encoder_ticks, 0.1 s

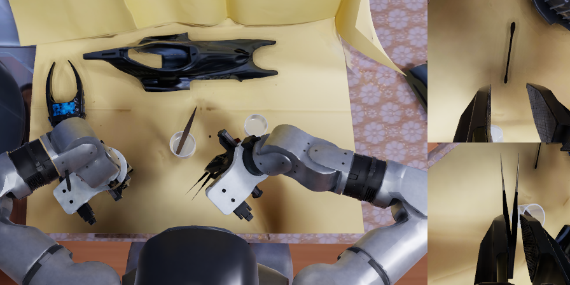R joints -67 -62 69 -32 13 10 49, 185 -6 109, -10 59 -80, 64 65 40, 12. L joints -76 70 -74 -23 66 -78 -31, 183 163 56, 0 0 -100, 79 61 0, 29. Camera 101 -8 970, 15 0 -99, 1 -100 0
1282,1342,2833,1686,2195,2167,2606,12,1181,2848,1204,1788,2794,1165,1700,29

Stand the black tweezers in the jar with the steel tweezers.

1356,1351,2781,1671,2281,2237,2460,0,1181,2848,1204,1788,2794,1165,1700,30
